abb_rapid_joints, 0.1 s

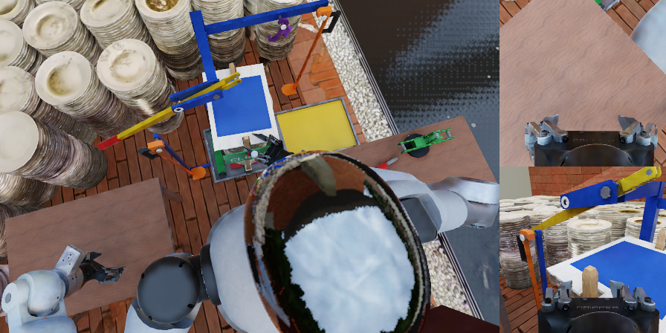R joints -71 33 -18 127 30 -2 18, 341 -28 572, 71 61 -34, 65 -76 1, 55. L joints 149 -52 -99 -122 -7 25 65, 86 500 556, 10 -10 -99, -69 -73 0, 89. Camera 50 58 1474, 22 -6 -97, -28 -96 0
T_ROB_R: MoveAbsJ [-71.4,32.8,-17.6,127.3,29.6,-2.4,18.4], vmax, fine, tool0;
T_ROB_R: g_MoveTo 55.4;
T_ROB_L: MoveAbsJ [148.5,-51.5,-98.7,-122.3,-7.0,25.3,65.1], vmax, fine, tool0;
T_ROB_L: g_MoveTo 88.5;

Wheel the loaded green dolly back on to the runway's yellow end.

T_ROB_R: MoveAbsJ [-69.2,35.8,-18.3,125.5,29.3,-4.3,17.7], vmax, fine, tool0;
T_ROB_R: g_MoveTo 55.8;
T_ROB_L: g_MoveTo 87.9;
